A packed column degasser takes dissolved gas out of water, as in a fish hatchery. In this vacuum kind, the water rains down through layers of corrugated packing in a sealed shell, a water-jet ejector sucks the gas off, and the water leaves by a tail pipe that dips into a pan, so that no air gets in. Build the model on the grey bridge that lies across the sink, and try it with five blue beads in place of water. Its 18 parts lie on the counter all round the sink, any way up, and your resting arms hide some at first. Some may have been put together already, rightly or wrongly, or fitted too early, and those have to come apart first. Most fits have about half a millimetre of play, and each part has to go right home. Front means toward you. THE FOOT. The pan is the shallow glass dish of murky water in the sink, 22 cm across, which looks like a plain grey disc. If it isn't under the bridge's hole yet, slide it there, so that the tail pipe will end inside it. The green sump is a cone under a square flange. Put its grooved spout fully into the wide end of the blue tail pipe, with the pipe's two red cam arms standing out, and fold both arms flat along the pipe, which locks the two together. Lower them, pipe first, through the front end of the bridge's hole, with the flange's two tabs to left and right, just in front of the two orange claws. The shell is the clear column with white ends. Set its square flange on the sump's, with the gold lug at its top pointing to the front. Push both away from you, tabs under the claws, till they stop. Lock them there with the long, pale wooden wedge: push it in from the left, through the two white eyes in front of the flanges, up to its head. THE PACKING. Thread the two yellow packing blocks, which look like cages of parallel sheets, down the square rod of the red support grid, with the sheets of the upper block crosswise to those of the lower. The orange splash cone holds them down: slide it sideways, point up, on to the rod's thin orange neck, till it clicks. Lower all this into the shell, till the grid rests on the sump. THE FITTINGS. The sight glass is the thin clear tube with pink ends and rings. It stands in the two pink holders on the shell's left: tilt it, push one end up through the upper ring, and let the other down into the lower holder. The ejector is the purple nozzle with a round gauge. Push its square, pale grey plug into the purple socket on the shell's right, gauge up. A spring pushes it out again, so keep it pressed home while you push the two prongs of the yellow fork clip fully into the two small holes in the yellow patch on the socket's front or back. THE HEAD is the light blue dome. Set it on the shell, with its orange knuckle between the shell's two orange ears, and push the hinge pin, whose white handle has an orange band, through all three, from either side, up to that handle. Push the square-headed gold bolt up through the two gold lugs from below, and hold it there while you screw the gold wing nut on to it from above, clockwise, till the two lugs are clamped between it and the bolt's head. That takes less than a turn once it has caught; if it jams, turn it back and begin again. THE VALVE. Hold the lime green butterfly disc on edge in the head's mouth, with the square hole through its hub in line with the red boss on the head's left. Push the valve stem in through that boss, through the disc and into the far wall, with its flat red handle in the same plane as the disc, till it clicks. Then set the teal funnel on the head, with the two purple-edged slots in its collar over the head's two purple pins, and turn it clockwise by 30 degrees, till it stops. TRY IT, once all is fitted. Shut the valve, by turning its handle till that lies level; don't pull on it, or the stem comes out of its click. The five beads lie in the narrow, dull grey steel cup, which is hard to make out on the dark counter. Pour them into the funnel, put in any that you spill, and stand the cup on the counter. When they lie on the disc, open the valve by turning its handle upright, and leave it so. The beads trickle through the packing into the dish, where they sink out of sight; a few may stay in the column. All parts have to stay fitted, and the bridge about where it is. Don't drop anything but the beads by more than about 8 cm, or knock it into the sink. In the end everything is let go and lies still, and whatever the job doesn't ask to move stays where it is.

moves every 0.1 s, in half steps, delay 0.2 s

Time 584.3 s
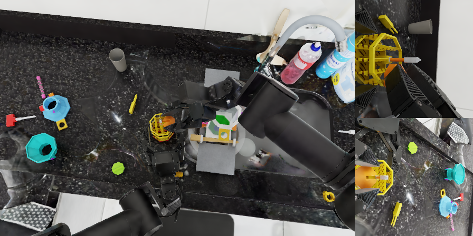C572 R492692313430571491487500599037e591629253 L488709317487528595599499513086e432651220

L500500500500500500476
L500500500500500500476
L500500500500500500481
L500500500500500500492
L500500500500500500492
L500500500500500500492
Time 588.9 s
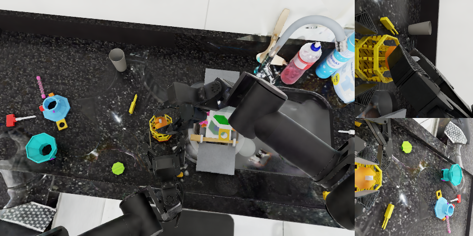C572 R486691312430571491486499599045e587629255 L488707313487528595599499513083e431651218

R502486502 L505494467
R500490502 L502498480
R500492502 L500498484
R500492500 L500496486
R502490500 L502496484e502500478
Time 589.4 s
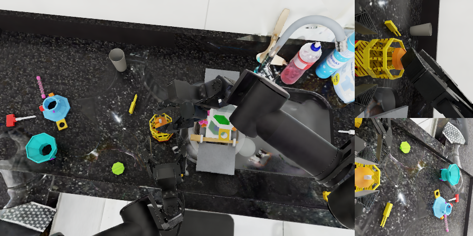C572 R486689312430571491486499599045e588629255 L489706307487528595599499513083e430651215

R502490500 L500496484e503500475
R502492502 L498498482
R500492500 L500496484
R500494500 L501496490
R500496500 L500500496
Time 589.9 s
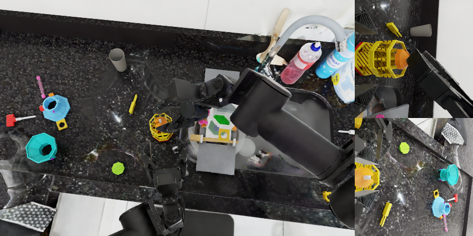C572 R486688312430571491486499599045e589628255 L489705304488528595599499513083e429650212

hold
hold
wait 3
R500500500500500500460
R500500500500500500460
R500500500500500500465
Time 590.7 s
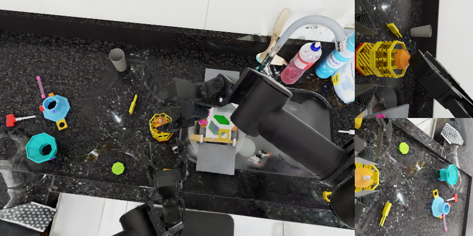C572 R486687312430571491486499599040e589628255 L489705303487528595599499513083e429650211

R500500500500500500484
R500500500500500500494
R500500500500500500494
R500500500500500500494
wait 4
L501492490497510512463
L502484480495518525463
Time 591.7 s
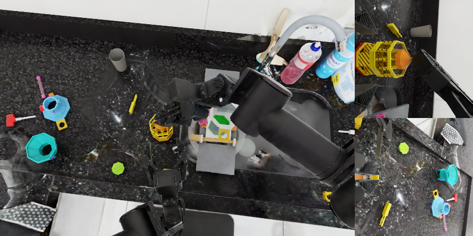C572 R486687312430571491486499599007e589628255 L489705303487528595599499513083e428650211

L501480476493524529469
L503480475493524527487
L501480476493524527500e449474495
L501480476491524529500e453474495
L494482479491522529500
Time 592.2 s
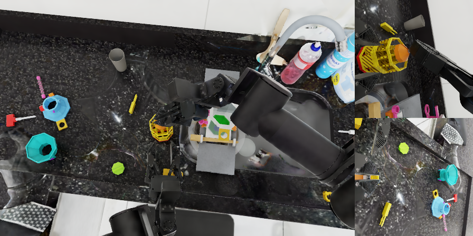C572 R486687312430571491486499599007e589628255 L490701298497531595598521496047e418646212

L490480485493524527500
L485482490493524527500
L479482496493524529500
L472484501493524529500
L468486505493524529500
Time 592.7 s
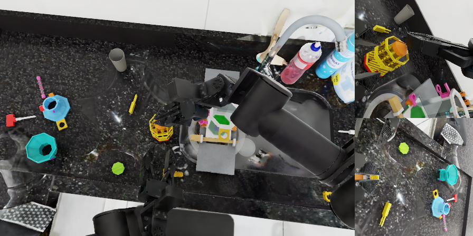C572 R486687312430571491486499599007e589628255 L488698293508540591586544474047e406638214

L461488512493524529500
L458488517495524529500
L450488521495524529500
L446490522493522529500
L440490527493522529500
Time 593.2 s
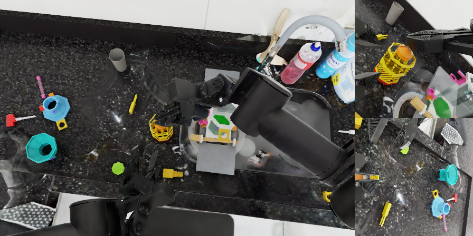C572 R486687312430571491486499599007e589628255 L479696294515549586564561453047e395628222

L439490533495524529500
L434490537495524531500
L431492536495522531500
L429492536495522531500
L427494536495524531500
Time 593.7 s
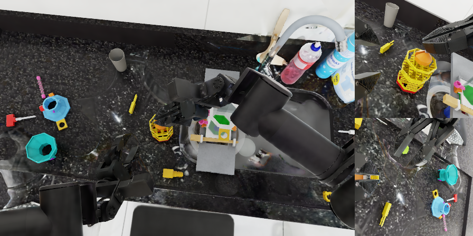C572 R486687312430571491486499599007e589628255 L464696299519560578535570438047e385612230

L428494538495524531500
L425494536495522531500
L452494523498512518500
L452496523498512516500
L446500526492520523500
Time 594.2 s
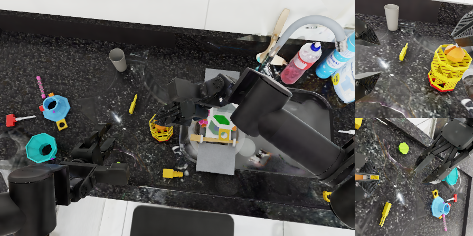C572 R486687312430571491486499599007e589628255 L448696307518569570503571430047e380597233

L423498536493522531500
L425494536495522531500
L452494525498512518500
L453494527498512518500
L445498528494518523500
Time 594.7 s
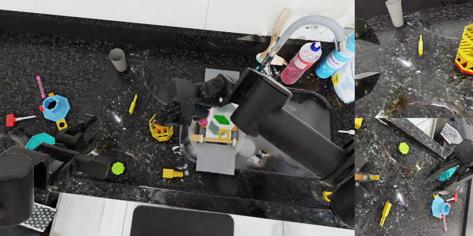C572 R486687312430571491486499599007e589628255 L434697312514576563477564427047e378589233

L451494527498510518500
L453492527498512518500
L445496528495520525500
L451494527498512518500
L453494527498512516500
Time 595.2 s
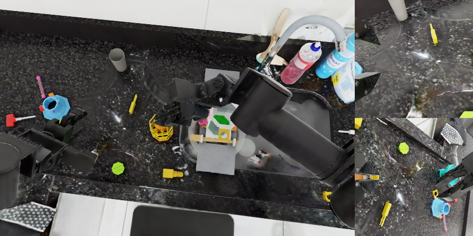C572 R486687312430571491486499599007e589628255 L425697316510581558459557428047e378585233

L447498528494520523500
L451492529500510518500
L455492529500510516500
L447498530494520523500
L455496531498512516500
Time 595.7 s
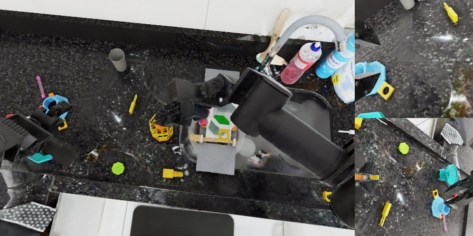C572 R486687312430571491486499599007e589628255 L411697322502584554438543434047e378583233

L459496533498510516500
L453502533494518523500
L461498534498512516500
L462500536500512514500
L454506539496518521500
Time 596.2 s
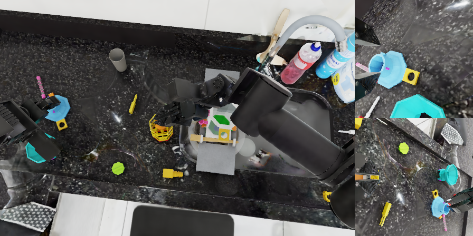C572 R486687312430571491486499599007e589628255 L398698328494587549423527442047e378586235

L458502539498512516500
L469504548499510512500
L463512552498514514500
L462514556498512514500e525562527
L482504542501506508500e518544516
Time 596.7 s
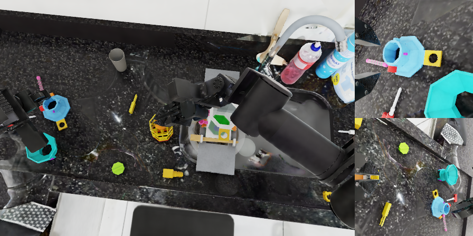C572 R486687312430571491486499599007e589628255 L387700335486587547413511453047e380593239

L493512531500502502500
L493520525498504504500
L494512537500502504500
L499510530
L501508526500502500500
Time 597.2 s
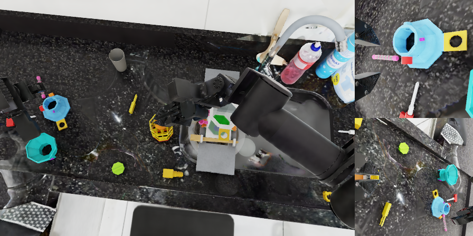C572 R486687312430571491486499599007e589628255 L380704344482587546409503458047e385603244

L498506520500504502500
L500504520
L502504518
L502504518500502502500
L500506516
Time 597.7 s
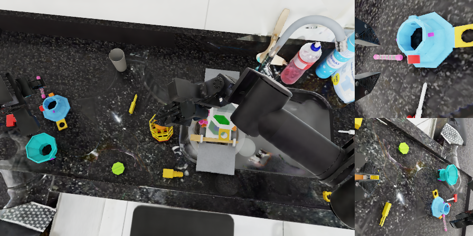C572 R486687312430571491486499599007e589628255 L378706348481587546408501460047e388606248

L505502513
L505500508
L507498505
L504500504
L506500503
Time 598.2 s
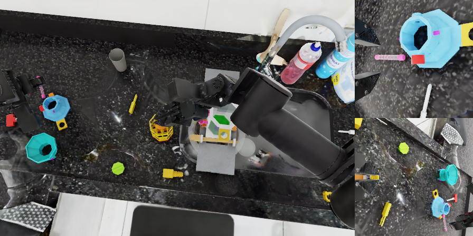C572 R486687312430571491486499599007e589628255 L378707350480587546408500460047e390608250

L506500503
L504500502
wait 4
R500472502
R500444502
R509410505500502502494
R519396508500506500494
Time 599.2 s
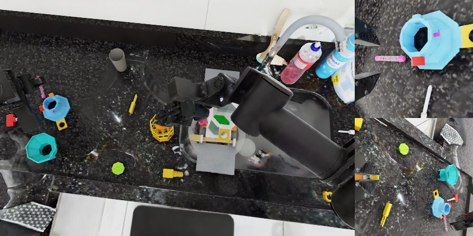C572 R487684312430571491486500599007e590627256 L378707350480587546408500461047e390608251

R528388513502508500494
R529386511504508502494
R545394511502510502494
R560402512502510502494
R568430511502510500494e538484484
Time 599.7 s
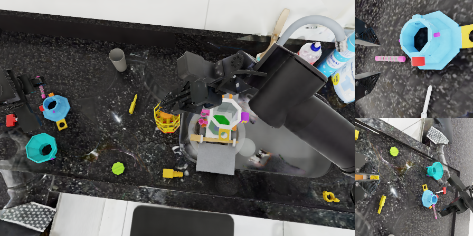C572 R493660313430571495493500600007e597620257 L378707350480587546408500461047e390608251

R567454509502510500494e538492478
R563470503500510502494
R569480503498510500494
R573488502498508500494
R575492502500508500494
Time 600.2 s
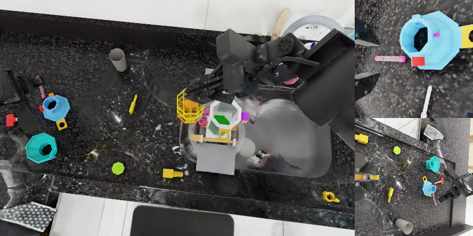C572 R508646315429571501501499600007e607616254 L378707350481587546408500461047e390608251

R571494502500508500494
R561496502498508500494
R550498501498506500494
R540498500500504502494
R530498499
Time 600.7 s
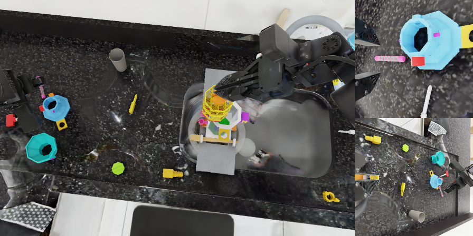C572 R527644317430571506509500600007e617613245 L378707350481587546408500461047e390608251

R520508498
R512514497498502500494
R508518497
R508516499
R508514499
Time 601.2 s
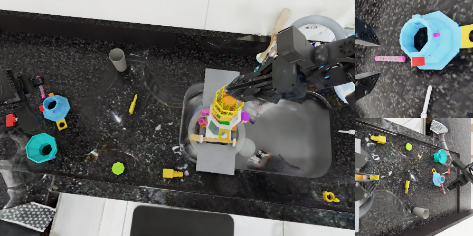C572 R533645317430571508511500599007e620613241 L378707350481587546408500461047e390608251

R508516499
R506514499e497512490
R504510498e497512492
R496502496
R496500498
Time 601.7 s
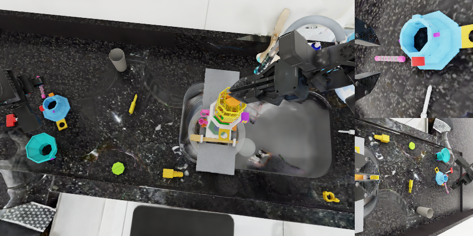C572 R535648317430571508512500599007e620614240 L378707350481587546408500461047e390608251

R496500498
R496500498
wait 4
R500500500500502500494
hold
hold
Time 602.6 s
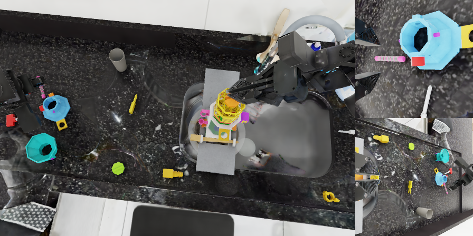C572 R534648317430571508512501599007e620614239 L378707350481587546408500461047e390608251

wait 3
R500502500
R502504500500502500494
R502506500
R502506500
R500506500
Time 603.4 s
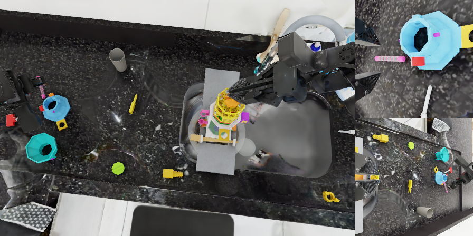C572 R534649317430571509513501599007e620615239 L378707350481587546408500461047e390608251

R500508500
R500510500
R502510500
R502512500
R500516500
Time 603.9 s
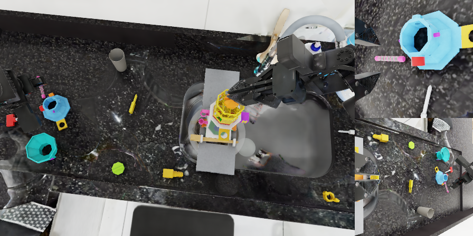C572 R534650317430571509513501599007e620615239 L378707350481587546408500461047e390608251

R500516500
R500516500
R500516500
R500516500
R500516500
